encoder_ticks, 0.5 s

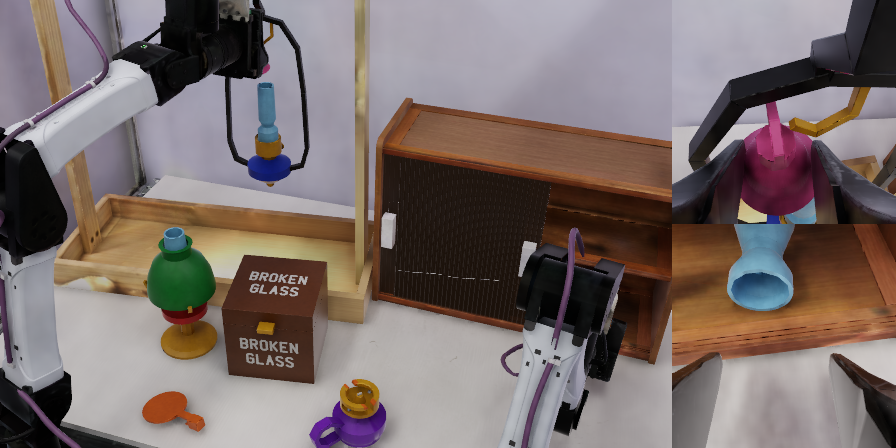R joints -11 120 33 79 -1 1, 453 -386 49, 98 -17 -14, -18 -98 -3, 62. L joints -19 100 111 -18 -17 -1, 516 183 431, 99 -3 -13, -4 -100 -2, 36. Camera -545 -301 884, 79 26 -55, 31 -95 0
1924,3408,2421,2946,2040,2061,62,1832,3188,3311,1846,1856,2039,36

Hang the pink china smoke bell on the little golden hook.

1924,3408,2421,2946,2040,2061,62,1832,3192,3306,1850,1860,2043,25
